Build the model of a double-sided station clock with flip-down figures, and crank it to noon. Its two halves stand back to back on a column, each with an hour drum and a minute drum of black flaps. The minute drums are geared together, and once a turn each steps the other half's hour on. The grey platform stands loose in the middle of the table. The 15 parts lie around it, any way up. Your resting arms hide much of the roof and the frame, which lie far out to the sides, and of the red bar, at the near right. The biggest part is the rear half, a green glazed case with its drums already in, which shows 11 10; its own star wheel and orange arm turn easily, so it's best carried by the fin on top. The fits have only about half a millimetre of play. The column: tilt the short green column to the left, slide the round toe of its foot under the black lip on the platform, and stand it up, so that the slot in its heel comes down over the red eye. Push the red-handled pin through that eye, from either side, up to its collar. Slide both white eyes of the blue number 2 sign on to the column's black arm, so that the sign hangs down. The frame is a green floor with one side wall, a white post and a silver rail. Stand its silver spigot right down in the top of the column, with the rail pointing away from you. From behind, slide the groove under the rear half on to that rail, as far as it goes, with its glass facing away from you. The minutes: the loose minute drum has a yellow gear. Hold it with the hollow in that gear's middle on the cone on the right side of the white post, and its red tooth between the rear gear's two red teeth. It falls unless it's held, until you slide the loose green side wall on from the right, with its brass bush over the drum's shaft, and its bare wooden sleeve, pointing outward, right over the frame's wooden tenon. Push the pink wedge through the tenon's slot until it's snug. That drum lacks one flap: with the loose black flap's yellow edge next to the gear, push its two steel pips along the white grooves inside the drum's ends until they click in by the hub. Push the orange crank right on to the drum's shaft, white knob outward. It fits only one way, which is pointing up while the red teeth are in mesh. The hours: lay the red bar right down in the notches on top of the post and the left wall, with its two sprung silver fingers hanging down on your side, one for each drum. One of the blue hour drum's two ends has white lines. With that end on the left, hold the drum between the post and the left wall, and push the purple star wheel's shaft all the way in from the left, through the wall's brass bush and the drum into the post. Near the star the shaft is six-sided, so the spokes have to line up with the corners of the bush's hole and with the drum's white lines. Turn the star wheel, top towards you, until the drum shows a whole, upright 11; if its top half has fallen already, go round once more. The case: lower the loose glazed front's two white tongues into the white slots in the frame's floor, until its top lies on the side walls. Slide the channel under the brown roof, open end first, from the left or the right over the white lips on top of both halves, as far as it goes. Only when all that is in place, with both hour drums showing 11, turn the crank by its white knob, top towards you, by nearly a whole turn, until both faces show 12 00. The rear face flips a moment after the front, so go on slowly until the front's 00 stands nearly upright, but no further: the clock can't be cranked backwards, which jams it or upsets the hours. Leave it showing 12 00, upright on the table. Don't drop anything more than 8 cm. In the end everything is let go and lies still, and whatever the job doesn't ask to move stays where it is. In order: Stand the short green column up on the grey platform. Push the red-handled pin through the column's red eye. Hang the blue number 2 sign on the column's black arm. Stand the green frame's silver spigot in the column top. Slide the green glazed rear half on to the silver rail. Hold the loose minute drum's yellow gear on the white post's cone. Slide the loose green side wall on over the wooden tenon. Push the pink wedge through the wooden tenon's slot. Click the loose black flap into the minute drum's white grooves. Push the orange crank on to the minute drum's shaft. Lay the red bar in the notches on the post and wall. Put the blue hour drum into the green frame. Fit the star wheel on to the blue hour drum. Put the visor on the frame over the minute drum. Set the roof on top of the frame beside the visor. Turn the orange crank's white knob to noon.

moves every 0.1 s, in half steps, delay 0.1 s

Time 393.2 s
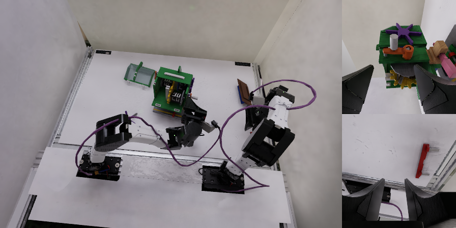C562 R604707340488599511599512500038 L527678362530506595502600493077

R582572472480498478500 L501480492476516485500
R578568473482498479500 L504490495475516487500
R561552479485498484500 L507502498479514493500
R541532487490496488500 L507492498475514487460
